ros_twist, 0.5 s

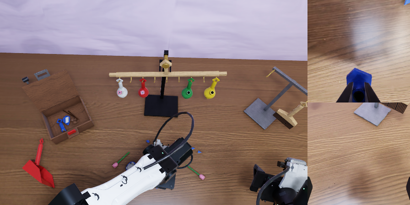R 203 -299 184, 76 -15 -63, -20 -98 0, 96. L 195 33 73, 1 -1 -100, -15 -99 1, 14. Camera 66 59 849, 47 -1 -88, 1 -100 2

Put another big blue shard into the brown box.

right_twist: {linear: {x: 0.000, y: 0.000, z: 0.000}, angular: {x: 0.00, y: 0.00, z: 0.00}}
right_gripper: {position: 0.096}
left_twist: {linear: {x: 0.072, y: 0.091, z: 0.015}, angular: {x: 0.02, y: -0.15, z: 0.20}}
left_gripper: {position: 0.000}
